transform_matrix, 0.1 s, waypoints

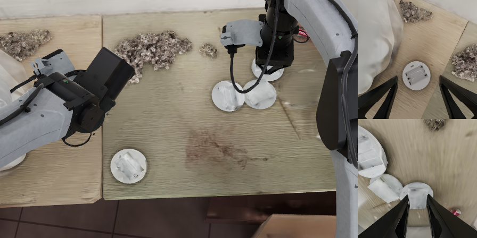R 438 -206 23, -6 -2 -100, 99 -9 -6, 37. L 333 178 53, 44 32 -84, 57 -82 -2, 81. Camera -1 -12 839, 36 -1 -93, 0 -100 1
right matrix: 0.090 0.994 -0.064 0.438 0.996 -0.091 -0.018 -0.206 -0.023 -0.063 -0.998 0.023; gripper: 0.037
left matrix: 0.695 0.566 0.443 0.333 0.466 -0.824 0.322 0.178 0.547 -0.017 -0.837 0.053; gripper: 0.081

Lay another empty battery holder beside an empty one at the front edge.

right matrix: 0.094 0.993 -0.067 0.438 0.995 -0.096 -0.019 -0.206 -0.025 -0.065 -0.998 0.043; gripper: 0.024
left matrix: 0.690 0.569 0.448 0.333 0.469 -0.822 0.323 0.178 0.552 -0.013 -0.834 0.053; gripper: 0.082
